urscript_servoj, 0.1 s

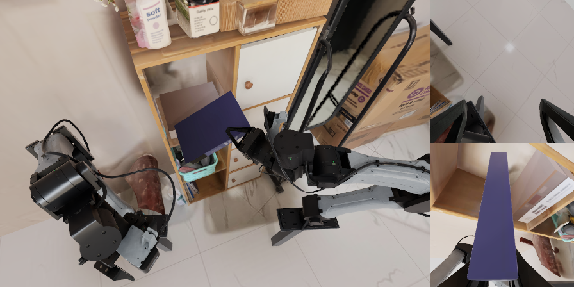R joints 81 53 59 -20 37 77, 146 -30 924, 72 67 -20, 12 -40 -91, 22. L joints -139 51 78 -86 -1 -22, -127 196 844, -38 -35 -86, -86 48 18, 83. Camera -185 25 1392, 54 -1 -84, -5 -100 -2
servoj([1.4158, 0.9179, 1.0232, -0.3543, 0.6490, 1.3400]) # right
rq_move(198) # right
servoj([-2.4247, 0.8969, 1.3697, -1.5046, -0.0127, -0.3879]) # left
rq_move(39) # left

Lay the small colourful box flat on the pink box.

servoj([1.4074, 0.9245, 1.0189, -0.3459, 0.6323, 1.3321]) # right
rq_move(255) # right
servoj([-2.4232, 0.8941, 1.3659, -1.5044, -0.0145, -0.3958]) # left
rq_move(38) # left
